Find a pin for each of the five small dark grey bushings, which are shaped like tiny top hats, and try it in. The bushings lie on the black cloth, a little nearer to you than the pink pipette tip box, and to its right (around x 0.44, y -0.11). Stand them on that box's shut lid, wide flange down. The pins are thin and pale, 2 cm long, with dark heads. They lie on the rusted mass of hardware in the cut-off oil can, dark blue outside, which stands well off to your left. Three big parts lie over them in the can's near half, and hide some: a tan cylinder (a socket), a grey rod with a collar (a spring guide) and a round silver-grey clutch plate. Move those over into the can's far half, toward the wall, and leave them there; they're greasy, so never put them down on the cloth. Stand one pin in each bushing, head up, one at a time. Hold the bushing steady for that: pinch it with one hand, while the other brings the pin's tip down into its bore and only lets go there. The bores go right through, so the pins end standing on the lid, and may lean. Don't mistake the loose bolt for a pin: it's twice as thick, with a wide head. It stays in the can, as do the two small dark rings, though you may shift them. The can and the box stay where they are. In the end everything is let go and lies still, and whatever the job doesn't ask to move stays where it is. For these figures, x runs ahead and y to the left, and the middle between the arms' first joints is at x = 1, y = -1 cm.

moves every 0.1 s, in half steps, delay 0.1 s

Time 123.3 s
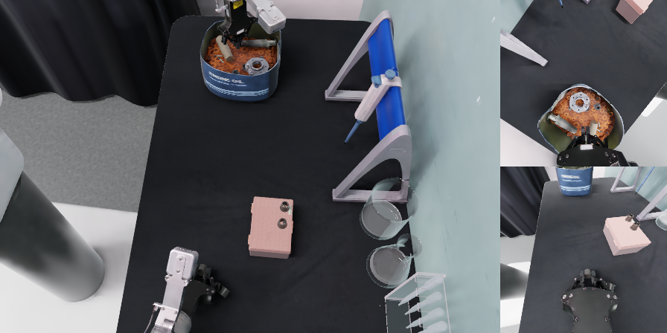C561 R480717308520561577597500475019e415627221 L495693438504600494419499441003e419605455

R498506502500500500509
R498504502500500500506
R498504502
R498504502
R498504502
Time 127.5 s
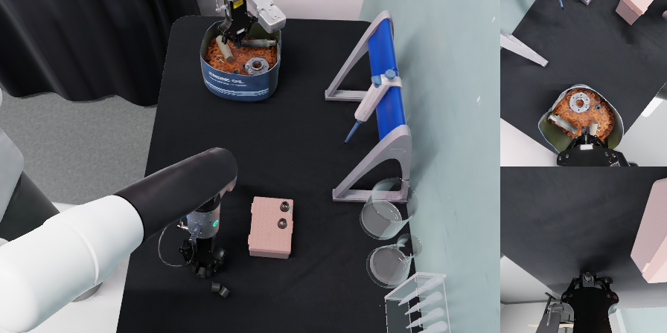C561 R479720309491595471596500472024e446611278 L495693437504600494419499441003e419605455

R502506496
R502504496
R504502496
R504502496
hold
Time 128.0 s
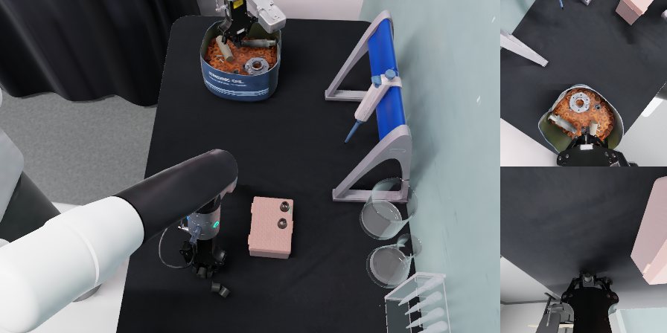C561 R480721308492595471596500472024e446612278 L495693437504600494419499441003e419605455

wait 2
R500500498
R500498498
R500498498
R498498496
R498500498500500500477
R500502498500500500477
R500500500500500500486
R500500500500500500486
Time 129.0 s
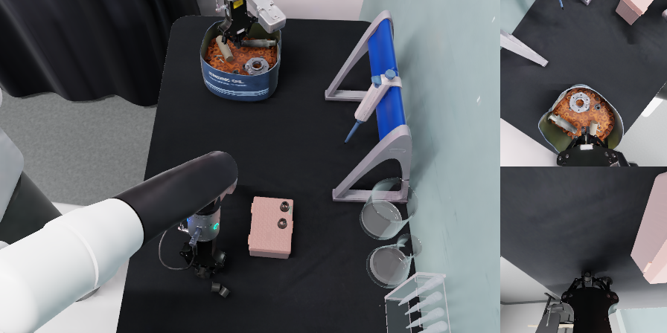C561 R480721308492595471596500472015e446611277 L495693437504600494419499441003e419605455

R500490500500500500486
R500480500
R502462500
R502450502
R502464502
R502484502
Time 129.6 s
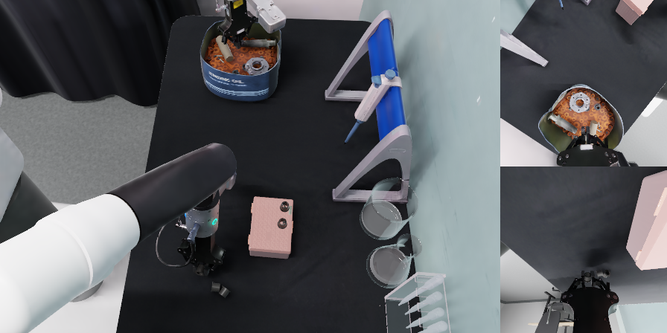C561 R480714308492595470596499473015e446607275 L495693437504600494419499441003e419605455

R498498500
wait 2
R511484513522506494490 L503478488494502494498
R526470526543510487490 L506454474487502489498
R534462526553514484490 L510456449479502483498
R530464530555514484490 L511472429475504480498
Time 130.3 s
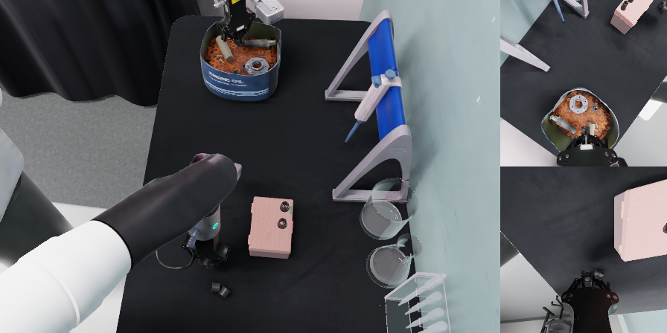C561 R483710311498599489595499469015e444606263 L496688434509599487419500441003e416605457

R528468528553514482490e467500403 L507484422473504482498
R530470526551514482490e462502415 L505488424475504484498
R533472522548512479490 L507490424475504484498
R532476524550514477490 L506494420475504484498
R526482526550514477490 L505498422475504484498
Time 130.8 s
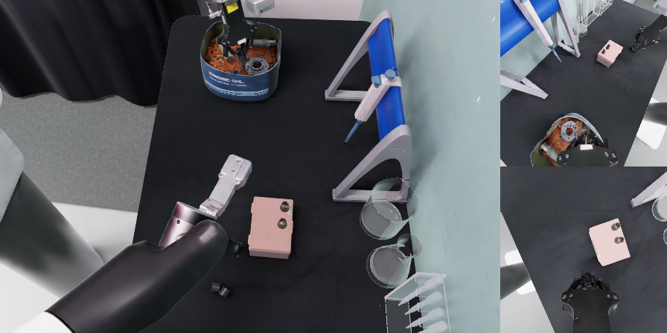C561 R493702319517592535591499458015e436610240 L499682414525590465418500443003e410606459

R526486524550514477490 L503502422475504484498
R526492524548512477490 L505504422475502484498
R527496520546512477490 L503506422475504484498
R529498522546514475490 L503508422475504486498
R531502520546514473490 L504512418475504486498
